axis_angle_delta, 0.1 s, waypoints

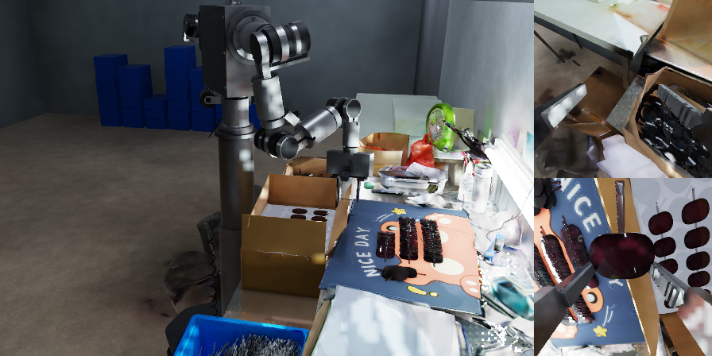R 249 -477 298, -7 -14 -99, -63 77 -7, 57. L 509 432 291, 75 1 -67, -1 -100 -3, 78. Base. Camera -566 -1797 923, 35 87 -34, 93 -37 0

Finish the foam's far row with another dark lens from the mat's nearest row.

right position: -4.8 -0.1 -0.9; rotation: -0.43 0.17 -0.89 9.4; gripper: 4.5
left position: 0.0 0.0 0.0; rotation: -0.53 0.46 0.71 0.2
base: 0.0 0.0 0.0
